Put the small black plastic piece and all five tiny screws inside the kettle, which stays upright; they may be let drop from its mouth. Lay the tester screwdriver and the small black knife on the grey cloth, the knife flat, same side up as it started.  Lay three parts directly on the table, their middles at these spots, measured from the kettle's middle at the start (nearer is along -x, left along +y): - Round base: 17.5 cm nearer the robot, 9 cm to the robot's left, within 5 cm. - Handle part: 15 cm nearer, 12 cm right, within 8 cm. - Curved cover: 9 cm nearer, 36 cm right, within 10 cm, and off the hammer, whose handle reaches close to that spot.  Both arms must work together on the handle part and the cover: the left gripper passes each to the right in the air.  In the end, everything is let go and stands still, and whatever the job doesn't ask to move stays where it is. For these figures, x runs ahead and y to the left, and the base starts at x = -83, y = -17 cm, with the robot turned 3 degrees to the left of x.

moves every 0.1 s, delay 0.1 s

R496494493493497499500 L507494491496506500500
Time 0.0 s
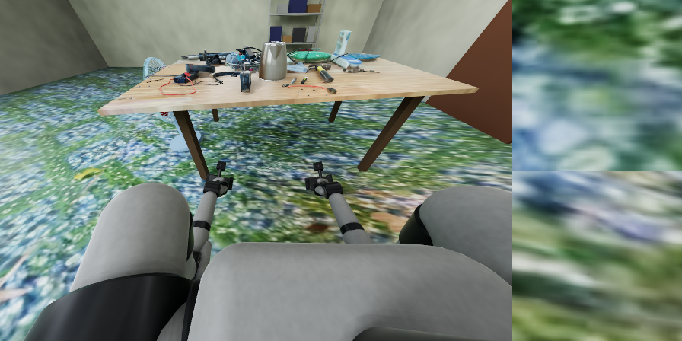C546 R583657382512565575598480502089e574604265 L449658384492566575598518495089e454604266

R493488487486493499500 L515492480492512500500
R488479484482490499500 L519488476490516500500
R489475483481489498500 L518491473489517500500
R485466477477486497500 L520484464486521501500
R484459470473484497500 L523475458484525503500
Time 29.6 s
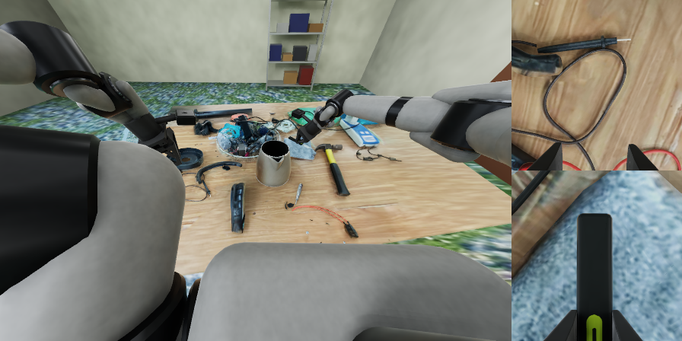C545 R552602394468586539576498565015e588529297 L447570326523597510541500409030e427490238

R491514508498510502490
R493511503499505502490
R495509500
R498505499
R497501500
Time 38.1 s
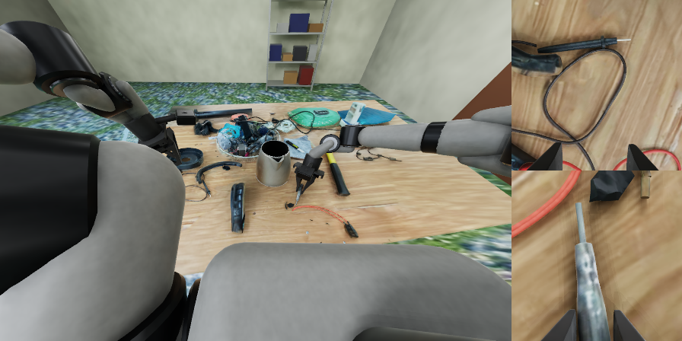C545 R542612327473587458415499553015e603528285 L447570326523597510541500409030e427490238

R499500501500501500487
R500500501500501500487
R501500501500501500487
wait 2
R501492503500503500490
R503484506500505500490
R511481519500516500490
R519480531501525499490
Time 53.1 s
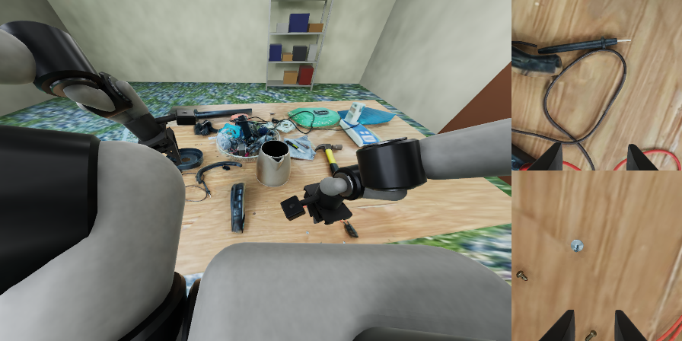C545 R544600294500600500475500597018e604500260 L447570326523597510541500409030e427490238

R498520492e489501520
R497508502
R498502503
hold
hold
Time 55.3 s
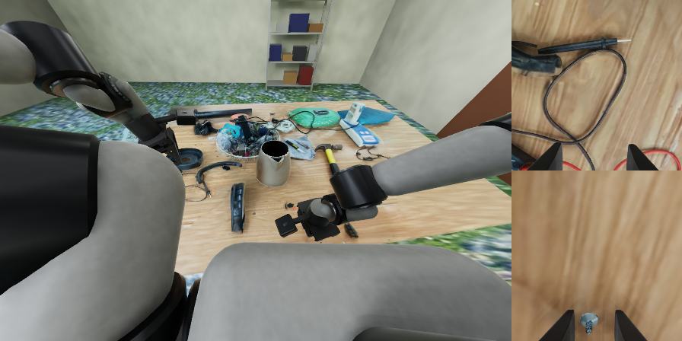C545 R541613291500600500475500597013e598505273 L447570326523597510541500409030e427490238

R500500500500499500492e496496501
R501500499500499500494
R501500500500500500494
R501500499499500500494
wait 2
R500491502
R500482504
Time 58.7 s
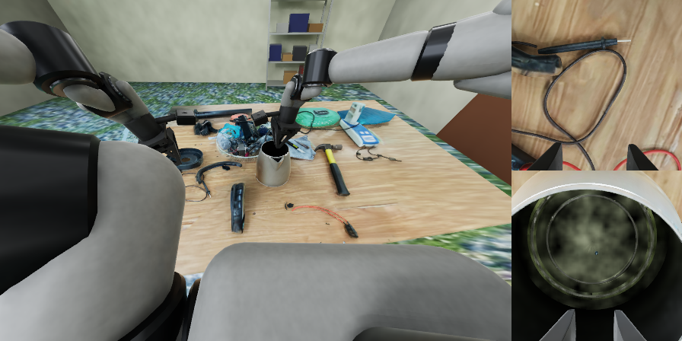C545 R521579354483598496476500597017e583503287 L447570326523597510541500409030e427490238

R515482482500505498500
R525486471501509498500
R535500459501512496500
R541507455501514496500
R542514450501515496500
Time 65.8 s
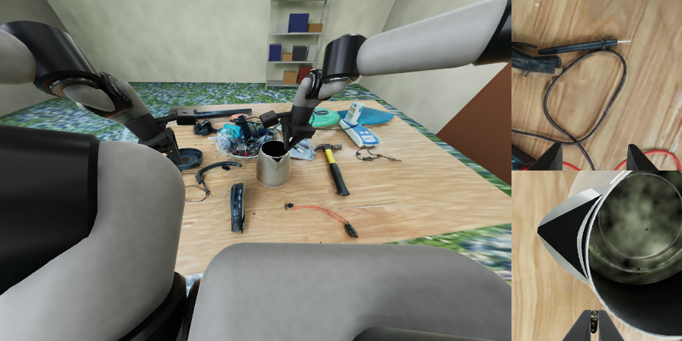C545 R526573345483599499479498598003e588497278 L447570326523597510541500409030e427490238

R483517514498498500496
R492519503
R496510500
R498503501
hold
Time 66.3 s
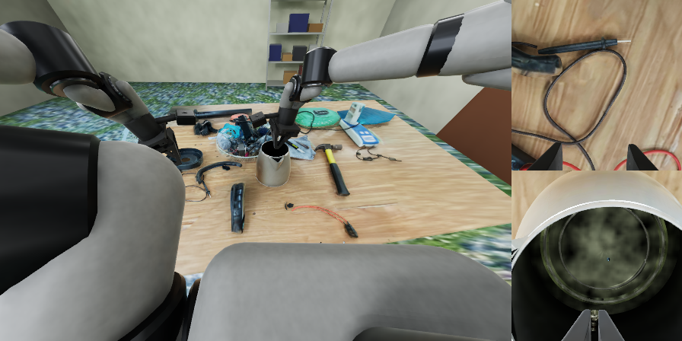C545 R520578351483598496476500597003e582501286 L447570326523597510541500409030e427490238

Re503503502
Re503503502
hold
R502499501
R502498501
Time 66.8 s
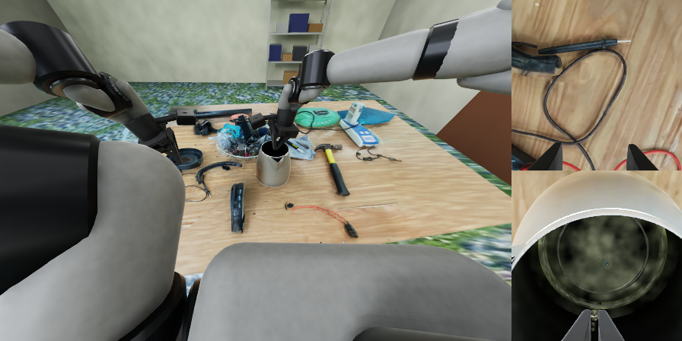C545 R520579351483599497475499597003e582502287 L447570326523597510541500409030e427490238

hold
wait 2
R500499500500500500514
R500499500499500500513
R500499499499500500511
hold
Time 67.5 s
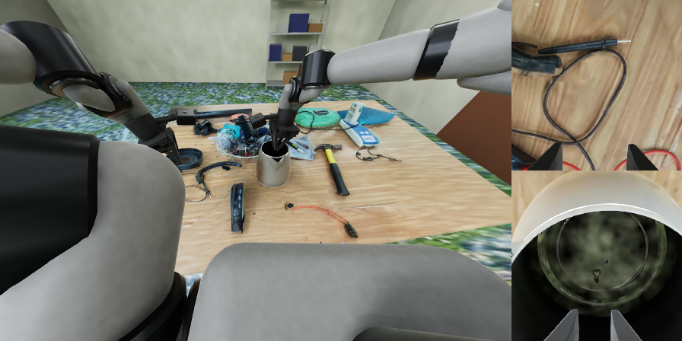C545 R520579351483599496476499597015e583502287 L447570326523597510541500409030e427490238

hold
hold
R503491497
R505483494
R517485479501500498500
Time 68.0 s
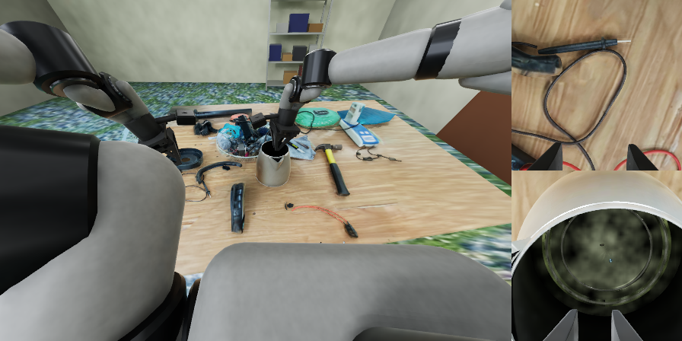C545 R520579351483598496476500597015e583502287 L447570326523597510541500409030e427490238

R526490465502500497500
R537505454501501496500
R543513452502502497500
R543518450502501497500
R541519452503501497500
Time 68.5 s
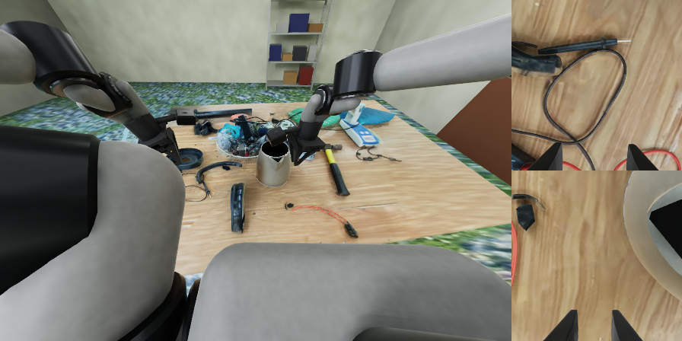C545 R535580329489599496475501597015e595496269 L447570326523597510541500409030e427490238

R540521453503500497500e526502453
R539521452503500497500e524505450
R538523452502500497500
R537524453502500498500
R533522457503500498500
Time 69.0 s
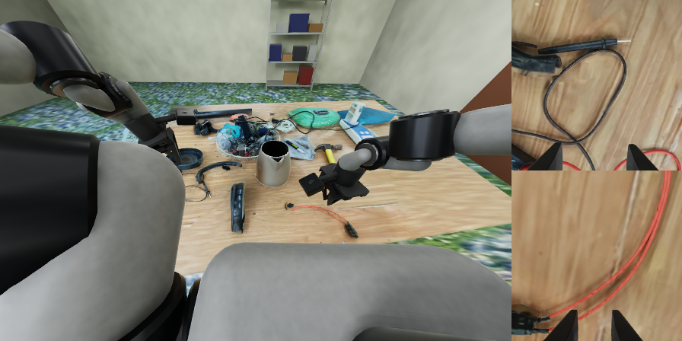C545 R554592304496600497475502597015e605497247 L447570326523597510541500409030e427490238

R530522460504501498500
R520517472504500499500
R513513481
R505510492503499500500
R500512493
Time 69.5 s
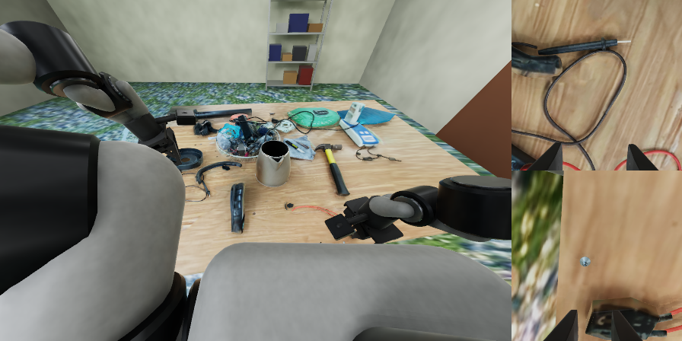C545 R568604286501600499475501597015e608503224 L447570325523597510541500409030e427490238

R498508496
R499503498
hold
hold
hold
R496505500
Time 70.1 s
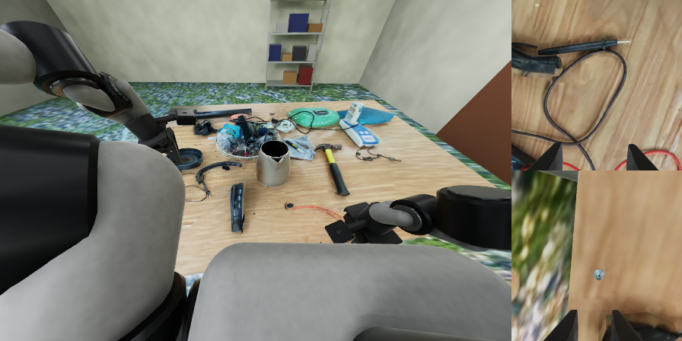C545 R568607284500600500475500597015e609504224 L447570325523597510541500409030e427490238

R493509499
R492509498
R494507498
R497507499e505505511
R499507500e506506508
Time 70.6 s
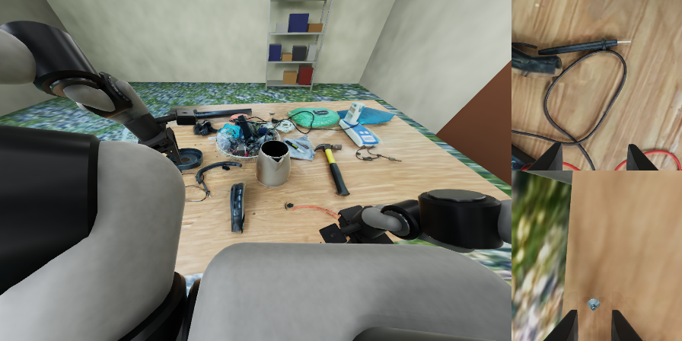C545 R566611284501600501474499597015e610503232 L447570325523597510541500409030e427490238

R500506498
R500505497
R501503502
R500502502
R499502501500499500484
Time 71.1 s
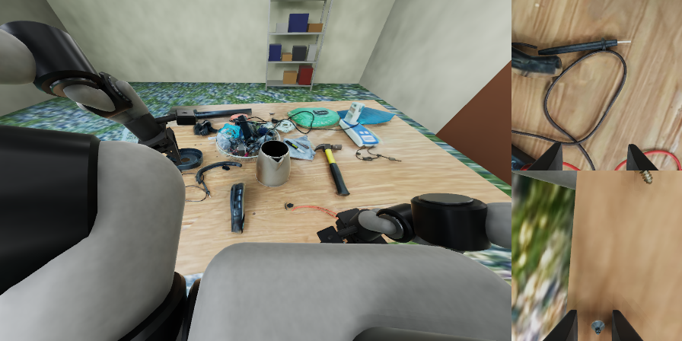C545 R566613283500600500475500597016e611505235 L447570326523597510541500409030e427490238

R499501500500499500483
R500499500501500500493
Re502502499
hold
hold
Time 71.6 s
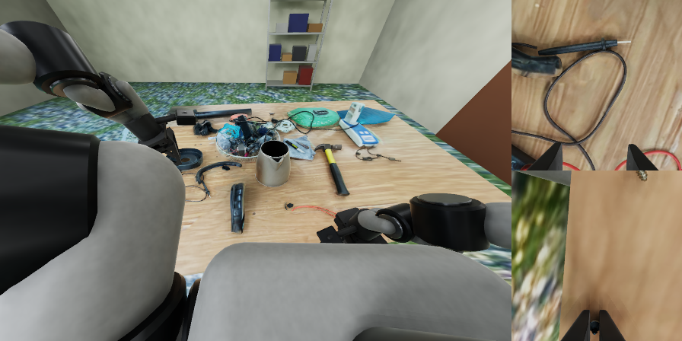C545 R566613284501600501474499597004e611505235 L447570325523597510541500409030e427490238

hold
hold
R500492500
R499484502
R489471517499500502496
R480463529
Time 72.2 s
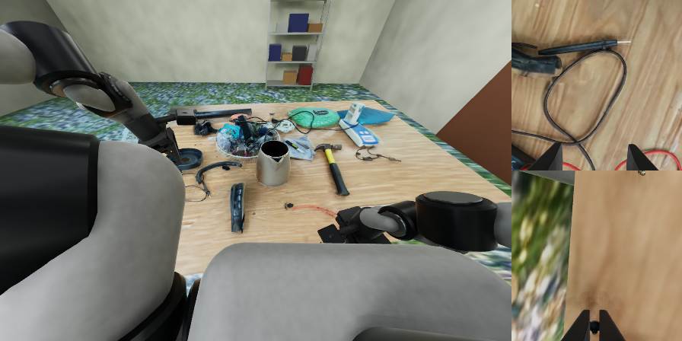C545 R566611283501600500475500597004e611505232 L447570325523597510541500409030e427490238

R473459538500499503496
R468461538497499503496
R467462544497499503496
R467465543497500503496
R465468544497500503496
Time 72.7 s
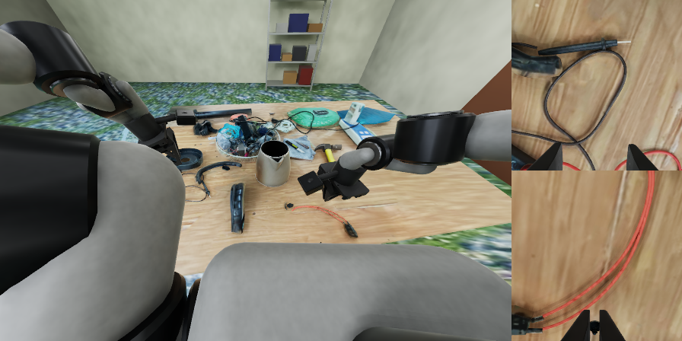C545 R551588307494600502475497597004e608501248 L447570326523597510541500409030e427490238

R464470547497499503496
R462475549496499503496
R460478549497500504496
R458484550497500504496
R458489551496499504496
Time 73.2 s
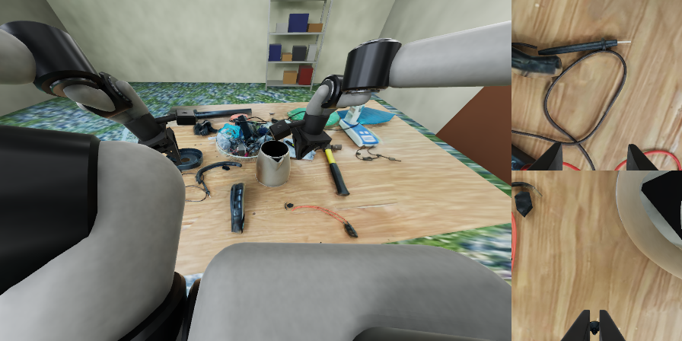C545 R533573335488599500476497597004e598501272 L447570326523597510541500409030e427490238

R462502546497499503496
R465513539498498503496
R477520519497498502496
R487521504498498501496
R496511500
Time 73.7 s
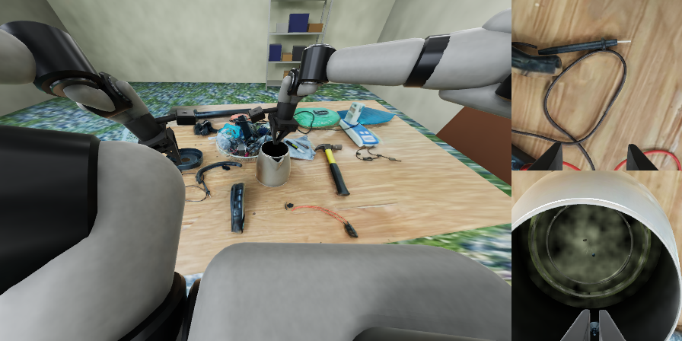C545 R519576354483599497477499597004e586508290 L446570326523597510541500409030e427490238

R500503501
hold
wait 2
R500500500500499500514
R500500500500499500513
R500500500500500500511
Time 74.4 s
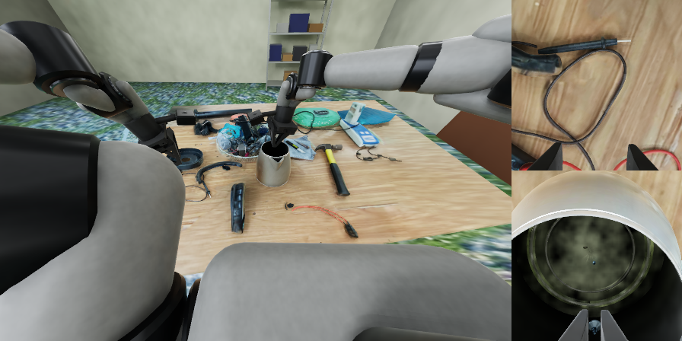C545 R519578354483598496476500597010e586510291 L447570326523597510541500409030e427490238

hold
hold
hold
R501492498
R503484495500499500500
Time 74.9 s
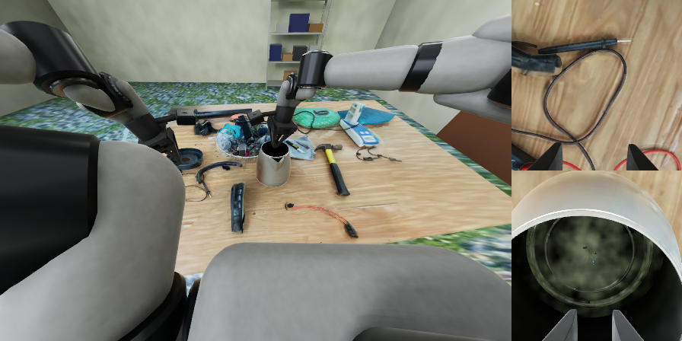C545 R519578354483598496476499597016e586509290 L447570326523597510541500409030e427490238

R511483480500495499500
R518486466500492498500
R527498453500490498500
R532507449500489498500
R533513448501489498500
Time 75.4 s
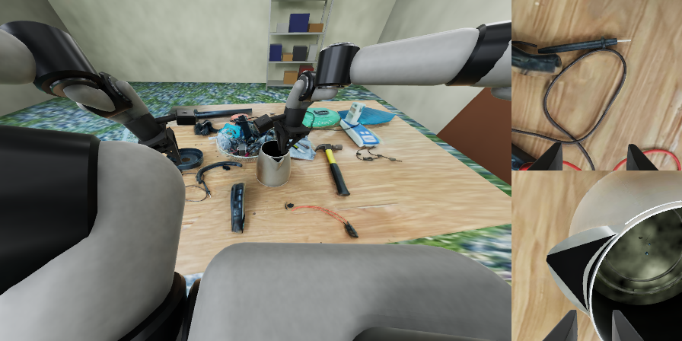C545 R525576338486599495463500593016e594504280 L447570326523597510541500409030e427490238

R532513450502489497500
R531515450502489497500
R530517451503489498500e523497453
R529519452503489499500
R528521451502490499500
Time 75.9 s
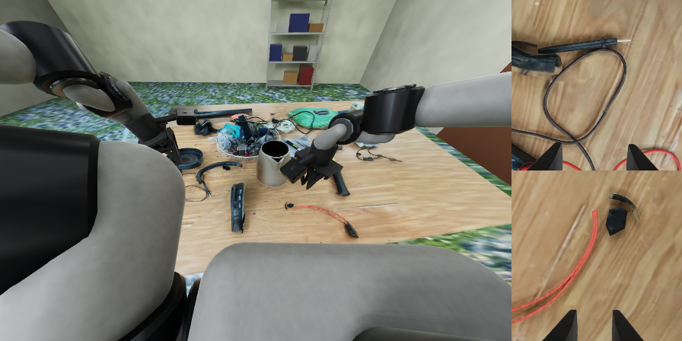C545 R540587311492600494444501583016e606502258 L447570326523597510541500409030e427490238

R526523453502491498500
R523524454503490498500
R516525463503492499500
R510526472502495500500e499500482
R503520486502497500500e497498501
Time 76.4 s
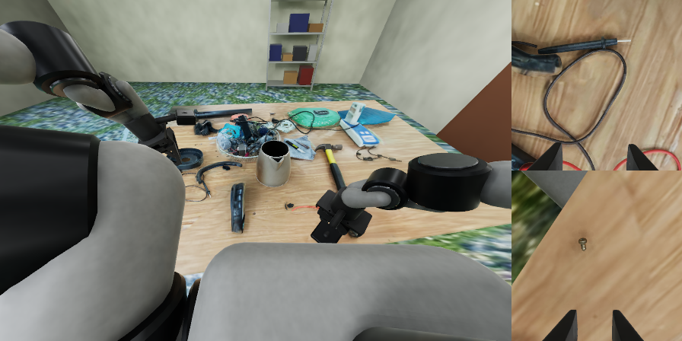C545 R551602286496600495431501573016e611504238 L447570326523597510541500409030e427490238

R499514495
R500505504
R501503500
hold
hold
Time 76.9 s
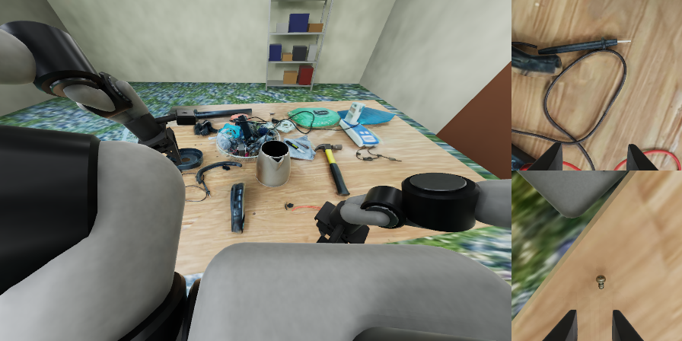C545 R550607283496600496429500570016e610503239 L447570326523597510541500409030e427490238

R501499502
R502499502
R501499501
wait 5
R498504500
R496510498
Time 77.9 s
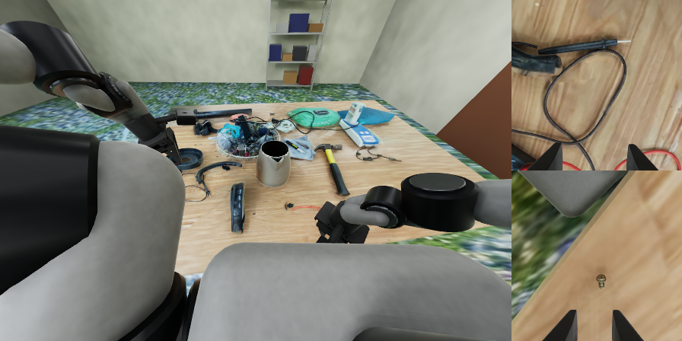C545 R550607284496600497429499571016e610504240 L447570326523597510541500409030e427490238

R495511496
R497509496
R499507498
R500507498
R500506498
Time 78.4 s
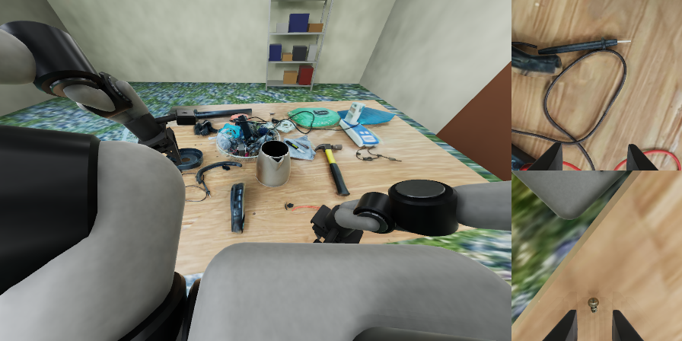C545 R549611283496600497429499571016e610505246 L447570326523597510541500409030e427490238

R500505499
R499504498
R500504498
R500502498500500500483
R500501499500500500483
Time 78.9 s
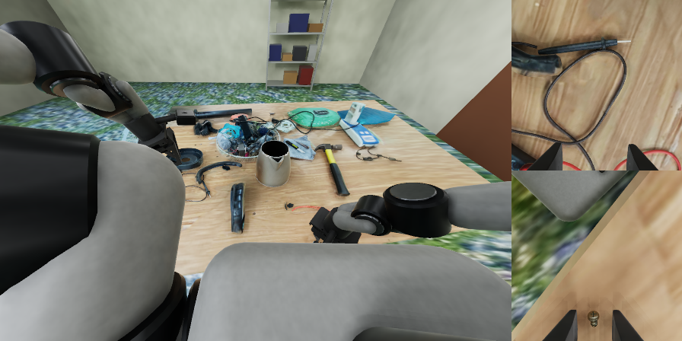C545 R549613283496600497429499571010e610505249 L447570326523597510541500409030e427490238

R499500499499500500495
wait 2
R500501498
R501501498
R501501498
R500492500
R499484502
R493472514498503501496
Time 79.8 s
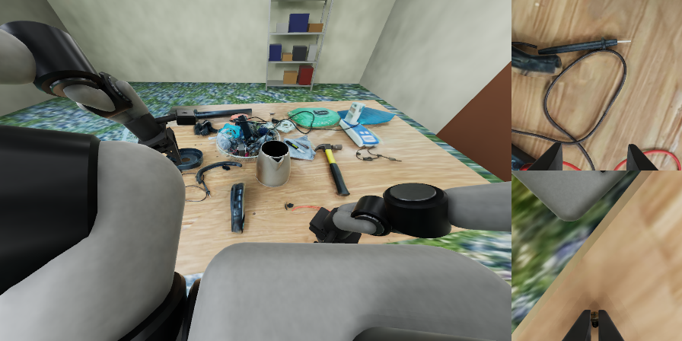C545 R549612283497600497430500571003e610505249 L447570326523597510541500409030e427490238

R486464525498505503496
R481459535497507504496
R480459538495509504496
R478460544496510504496
R477464541494510504496
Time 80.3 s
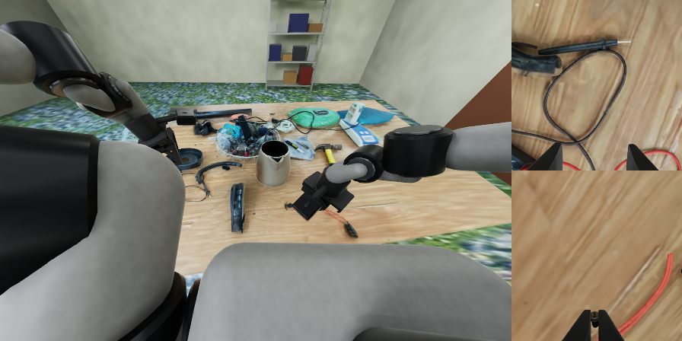C545 R541593301489599495440497580003e609502251 L447570326523597510541500409030e427490238

R475466543494510504496e484493535
R474469546495511505496e482496537
R471471548496510505496
R469472551496510506496
R470484550494511506496
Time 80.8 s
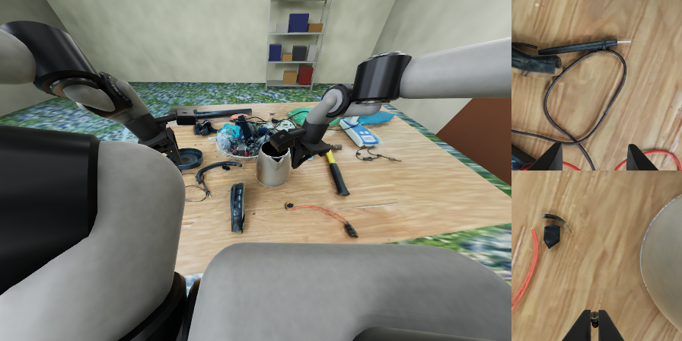C545 R529575327479597493458497591003e602501269 L447570326523597510541500409030e427490238

R468489550495512507496
R471503541496509506496
R475515533496507505496
R484521517497504503496e490522522
R491519506e498517512
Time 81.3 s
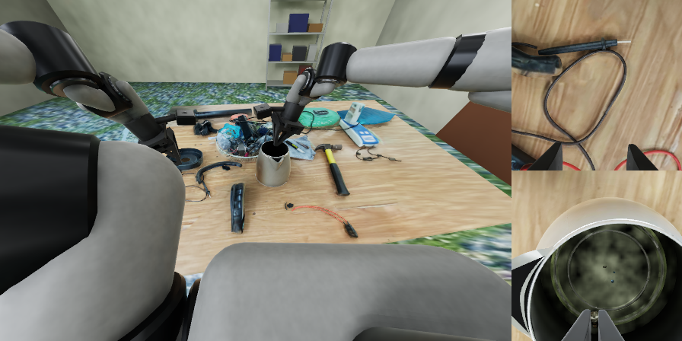C545 R518575350468595493475499597003e592508286 L446570326523597510541500409030e427490238

R495508500
R497501500
R497498500
R498498500
R498498500
R498498500
R498498500
R498498500
R498498500
R498498500
R499498500
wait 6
R500499500500500500514
R500499500500500500513
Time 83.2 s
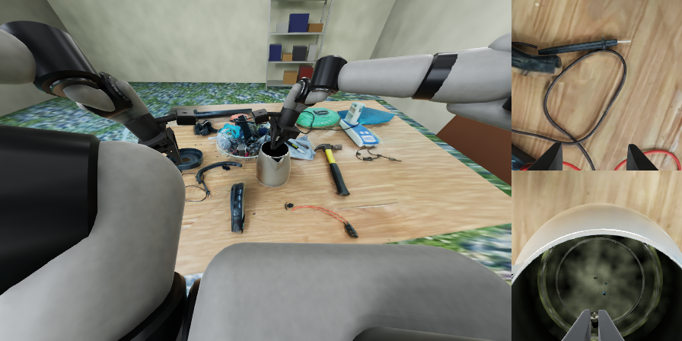C545 R517579351467594492476500597004e591512289 L447570326523597510541500409030e427490238

R499499500500500500511
hold
hold
hold
R501492496500501500500
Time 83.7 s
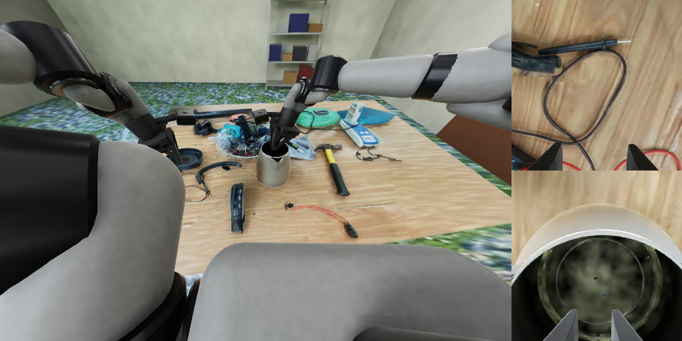C545 R517579351467594492476500597015e591512289 L447570326523597510541500409030e427490238

R503485492500502499500
R507482484501505496510
R513482480502509493510
R516487469502511491506
R521493461501514489500
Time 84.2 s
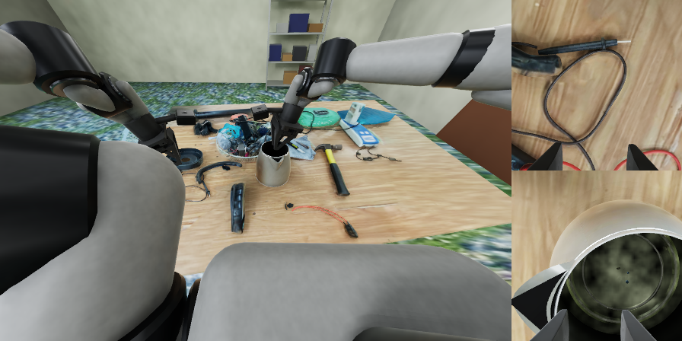C545 R518573345471596495482499598024e592507285 L447570326523597510541500409030e427490238

R524505453501516487500
R526515450502518485500
R523529454499515487500
R518534465499511491500e504518511
R514542476498509494500
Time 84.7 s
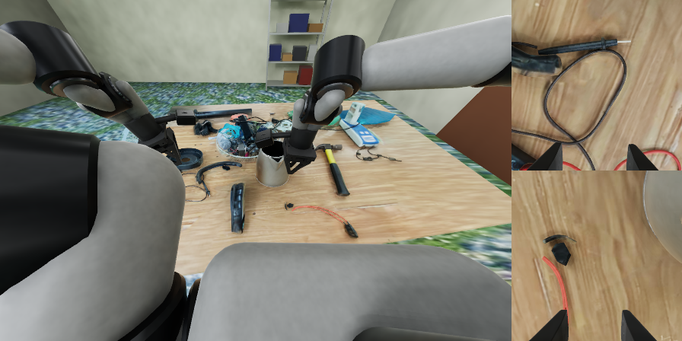C545 R528579322493600503511498599024e595503279 L447570326523597510541500409030e427490238

R510546478497506495500
R505548484497503497500
R503547489497502498500e493517513
R502537494e492508508
R500524497
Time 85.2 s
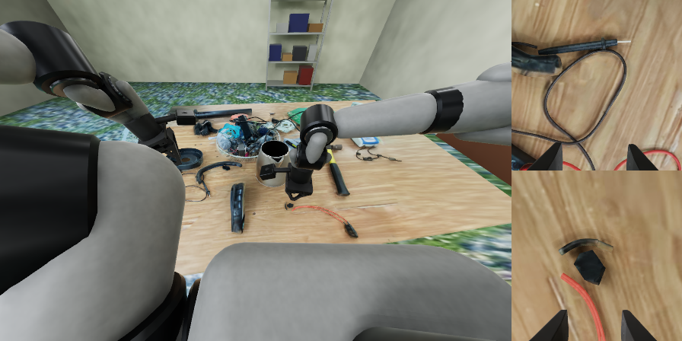C545 R532600314500600501519499598024e595515286 L447570326523597510541500409030e427490238

R497509502
R499505499
R501502498
R501502498
R501502498
R501502498
R500501498
R501502498
R501502498
R501501498
R501502498
R501502498
R501501498
R501501498
R501501498
R501501498
R501502498
hold
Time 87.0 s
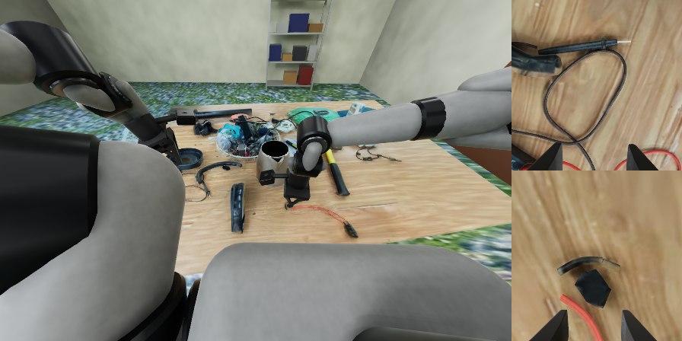C545 R532606314500600500519500598024e594517288 L447570326523597510541500409030e427490238

hold
hold
R499506500
R499513500
R499516499
R499514500
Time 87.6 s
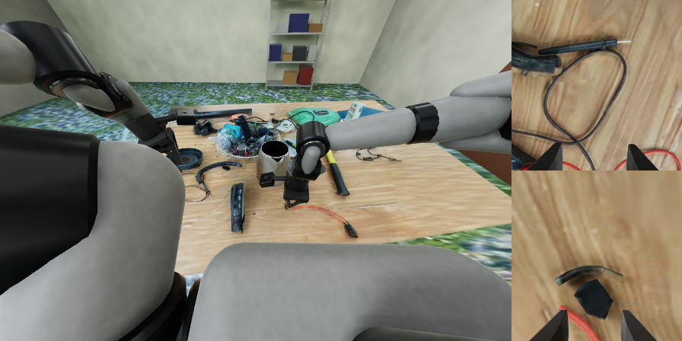C545 R532609314500600500520500598024e594518289 L447570326523597510541500409030e427490238

R499509501
R499506501
R499503501501499500475e496496501
R499501501501499500475e497495500
R500500500500500499482
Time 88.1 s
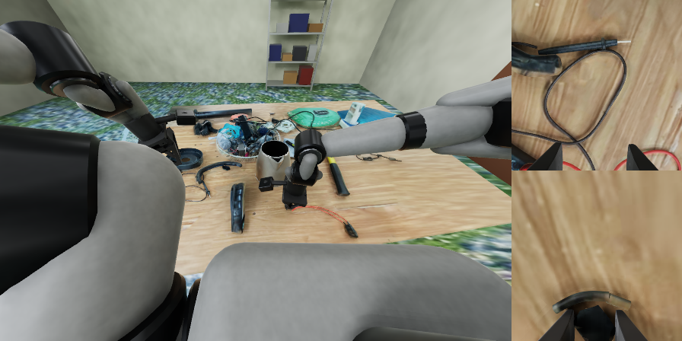C545 R531613313499600500519500598018e593521290 L447570326523597510541500409030e427490238

R501499501500500499482
R501499502500500500482
hold
hold
R500490500
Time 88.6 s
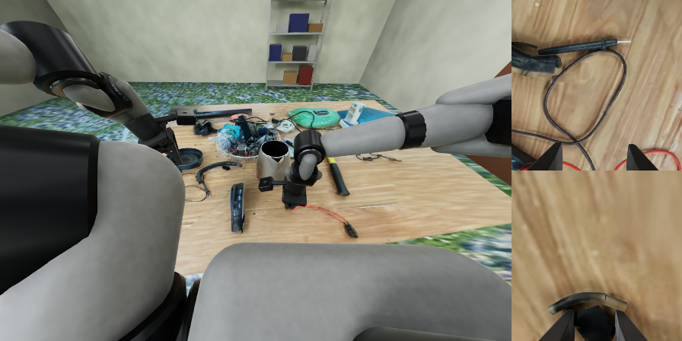C545 R531613314500600501519499598018e592520290 L447570326523597510541500409030e427490238

R500481500
R499465502
R497453504501499500490
R491443510502497502490
R488440513501496503490
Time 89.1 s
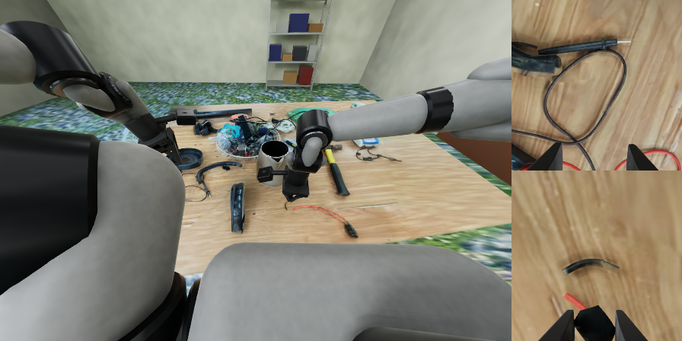C545 R529600314498600499517501598018e592512287 L447570326523597510541500409030e427490238

R478444522502493505490
R472453525502491506490
R469463535501487509490
R467468543501484512490
R481481551500485512490
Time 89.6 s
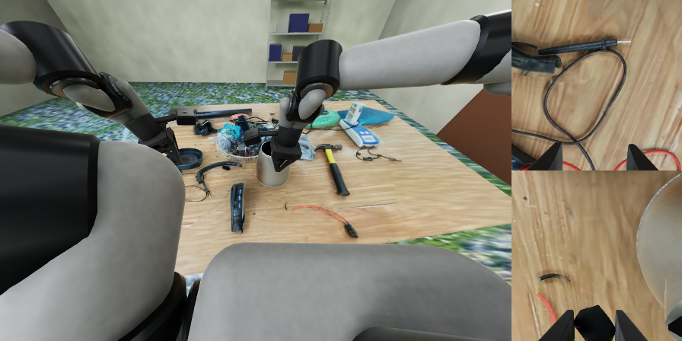C545 R517577328485599499500501600018e589503284 L447570326523597510541500409030e427490238

R492492554499485512490
R502506548497488510490
R505512540497490508490
R501514523498493505490
R498513510498496503490
